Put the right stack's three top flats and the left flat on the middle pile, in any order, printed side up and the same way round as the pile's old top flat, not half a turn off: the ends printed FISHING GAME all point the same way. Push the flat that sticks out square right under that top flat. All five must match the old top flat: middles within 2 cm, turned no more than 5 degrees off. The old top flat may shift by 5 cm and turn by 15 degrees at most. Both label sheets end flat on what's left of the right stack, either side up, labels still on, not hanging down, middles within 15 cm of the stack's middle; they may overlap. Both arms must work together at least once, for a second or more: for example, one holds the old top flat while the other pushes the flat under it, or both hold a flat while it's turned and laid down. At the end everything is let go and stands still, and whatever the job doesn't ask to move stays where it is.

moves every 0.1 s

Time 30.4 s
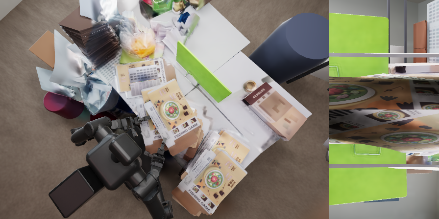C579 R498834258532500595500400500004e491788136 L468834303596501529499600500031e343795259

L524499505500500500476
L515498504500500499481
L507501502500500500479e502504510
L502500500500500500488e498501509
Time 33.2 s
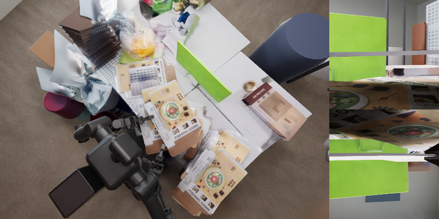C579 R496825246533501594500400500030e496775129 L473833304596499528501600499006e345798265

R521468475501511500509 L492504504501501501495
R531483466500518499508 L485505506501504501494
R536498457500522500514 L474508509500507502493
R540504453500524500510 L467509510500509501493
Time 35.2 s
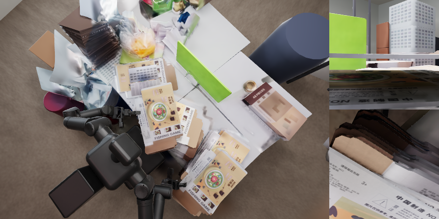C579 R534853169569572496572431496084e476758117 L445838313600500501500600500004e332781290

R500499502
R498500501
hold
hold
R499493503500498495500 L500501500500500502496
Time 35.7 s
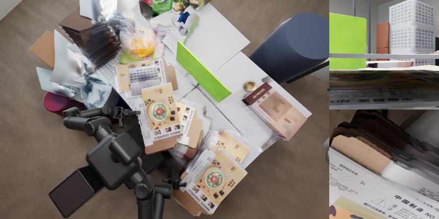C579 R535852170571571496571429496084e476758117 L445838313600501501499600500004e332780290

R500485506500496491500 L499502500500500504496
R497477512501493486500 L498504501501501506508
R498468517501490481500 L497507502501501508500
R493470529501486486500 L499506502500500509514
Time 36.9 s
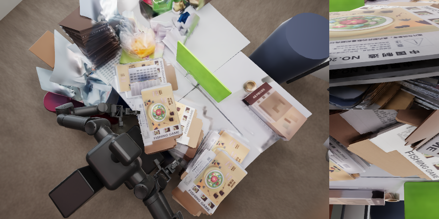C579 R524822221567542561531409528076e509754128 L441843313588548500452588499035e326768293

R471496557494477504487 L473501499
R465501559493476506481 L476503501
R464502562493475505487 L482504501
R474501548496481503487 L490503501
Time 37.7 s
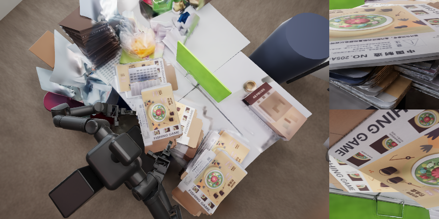C579 R508822249535554576523416549050e505768131 L433843313587549500451587500035e324762291

L498502500
L499502500
hold
hold
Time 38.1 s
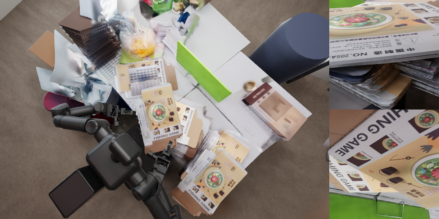C579 R508822249535554576523416549050e505768131 L432843313587549500451587500035e324762290

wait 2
R499507500 L499494500501498497500
R499513500 L499488500501496494500
R498522499 L502481498501493489500
R498529498 L505477497503491485500
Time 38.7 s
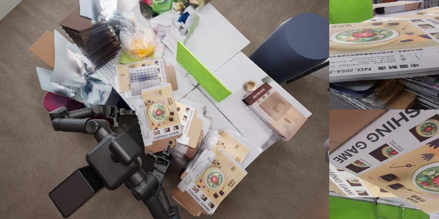C579 R508829249535554577522416549050e503771131 L433838314592538508462592499035e323763283

R498531498 L514483489502492485500
R498529498 L523490484501492486500
R499523499 L533492481501492486500
R499519499 L537495479501493486500
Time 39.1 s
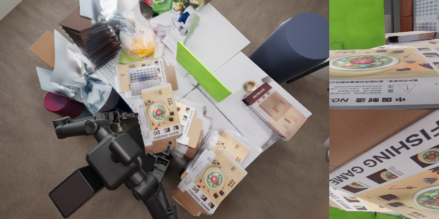C579 R507839248535554576523416549050e499775131 L442834307596520520480598499035e326772271

R500514500 L538495479501493485506
R500512499 L536497480501493486506
R501504499 L528497484501495489500
R501500498 L520498489500496492500
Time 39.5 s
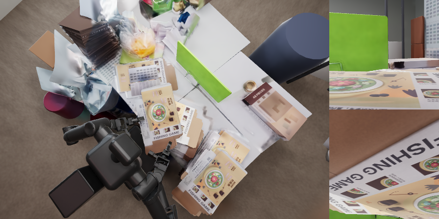C579 R508842248535554577522416549049e499776131 L454833300596503528497600500041e334784261

R508490494499501500500 L510499495500498496500
R513480491499503500500 L504499498
R519482477502510498500
R522490462504516497500
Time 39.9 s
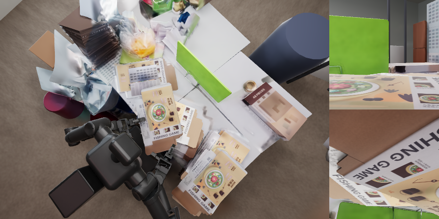C579 R514836243542552574524414546049e502770130 L456833299596501529499600500041e336786259

R521502448504521497510
R522505443505524496510e475491484
R520510440503525498512e465494483
R521511438502525499507
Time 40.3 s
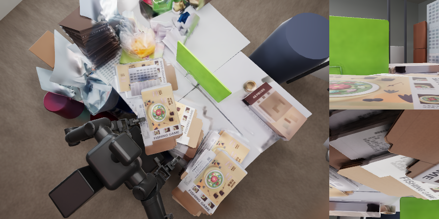C579 R525838218570543556534410527062e492765123 L456833299596500529500600500041e336786259

R519511439500525502510
R517512439498525506507
R514511439497525509511 Le498499505
R512510440497524510507 Le498499505
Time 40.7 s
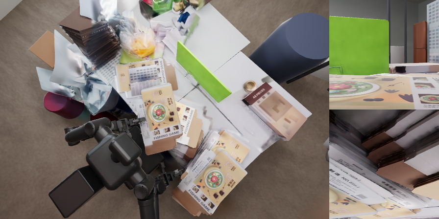C579 R532844192581553527551415515074e477761118 L456833299596500529500600500041e336786260

R510511443497524510510
R510513445497524510507
R507516460498517508507
R505519474499511506500
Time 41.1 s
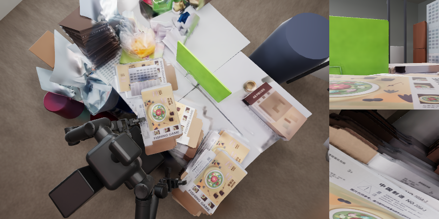C579 R535851172576565501565424502083e466761118 L456833299596500529500600500041e336786260

R502524487500507505500
R501525496500504504500
R498527499501502505500
R497527499501502505500
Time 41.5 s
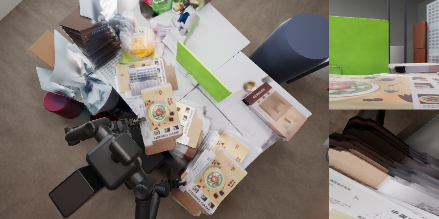C579 R535861169572570497570428498084e466767120 L456833299596500529500600500041e336786260

R498522499500502504500
R499516501
R499508501e495507503
R498503501e495504502
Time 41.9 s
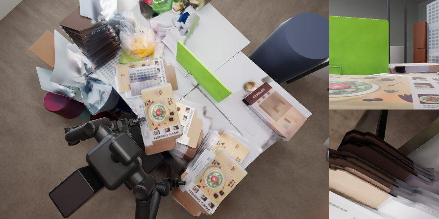C579 R534866169570571496571430497084e466770121 L456833299596500529500600500041e336786260

R498501501
hold
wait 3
R499503501
R500504501
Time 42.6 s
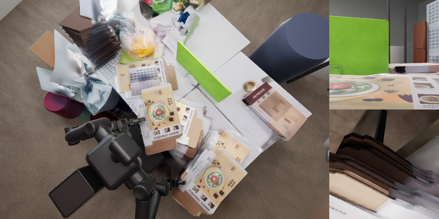C579 R534867169570572496571430497084e465771121 L456833299596500529500600500041e336786260

R500504500
R500504500
R500505500
R500504500
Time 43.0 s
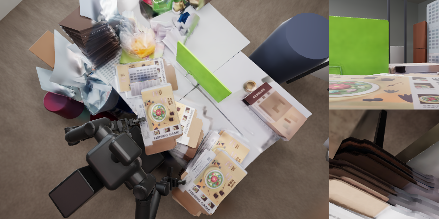C579 R534868170570572496571430497084e465772122 L456833299596500529500600500041e336786260

R500504500
R500500500
R500500500
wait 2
R500503500
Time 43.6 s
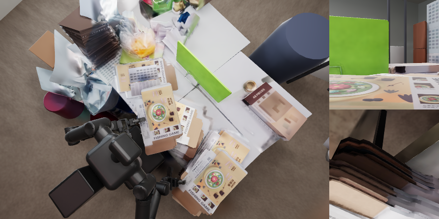C579 R534869170570571497571430497086e465772122 L456833299596500529500600500041e336786260

R500505500
R499505499
R497504499
R491504498
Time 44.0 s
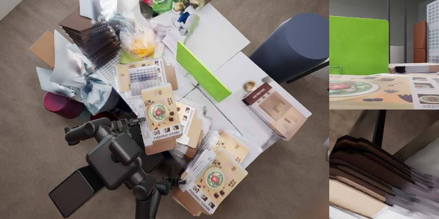C579 R535869170571570497570429497087e465773122 L456833299596500529500600500041e336786260

R486504497
R477505496
R471505495
R469505495
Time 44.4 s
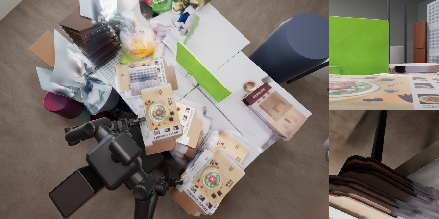C579 R528869169571570497570428497087e462771122 L456833299596500529500600500041e336786260

R469505494
R479504496
R489504498
R493504498
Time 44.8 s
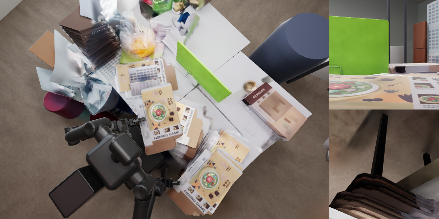C579 R523870168571570497570429497087e458770122 L456833299596500529500600500041e336786260

R494504498
R494504499
R494504498
R494504498
R494504498
R499497500500500496488
R504491502500500490488
R506488502499500482471
R507488501499500476477
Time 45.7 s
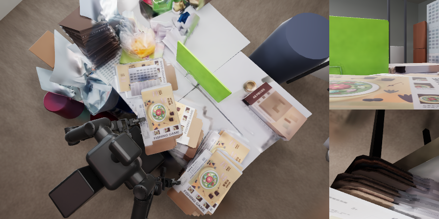C579 R525866169582557497557418498069e455772123 L456833299596500529500600500041e336786260

R504491499499501475465
R504492499499501475476
R502493500499501475465
R502493499498500475476
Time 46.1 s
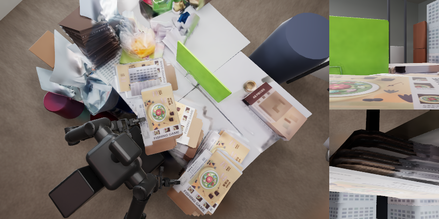C579 R527860169598517496517401499022e446781131 L456833299596500529500600500041e336786260

R501496499499500481477
R501498500499500486488
R501492501499500493490
R501488500500500499494
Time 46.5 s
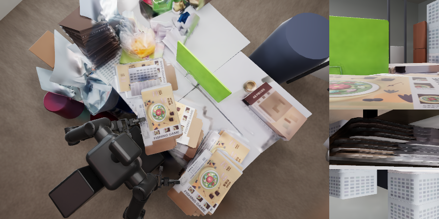C579 R528857169600500495500400499005e444786136 L456833299596500529500600500041e336786260

R500483499500500500495
R500481498
R500487499
R501493500
